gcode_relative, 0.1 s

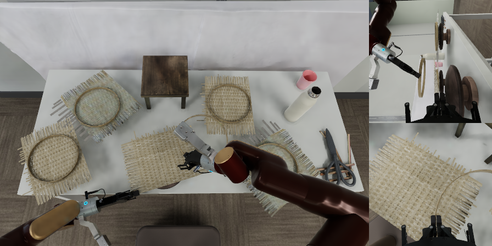R 386 -40 175, 34 43 -83, 78 -63 -1, 2. L 265 137 108, 31 -95 1, 1 -1 -100, 2. Camera 150 -7 994, 40 -2 -91, 1 -100 3

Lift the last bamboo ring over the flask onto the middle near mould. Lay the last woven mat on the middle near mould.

T1 G91 G1 X-8.5 Y10.0 Z-5.2 A-0.4 B0.4 C1.7 S0.0
T2 G91 G1 X-2.2 Y0.5 Z-2.6 A0.0 B0.1 C-0.1 S0.0
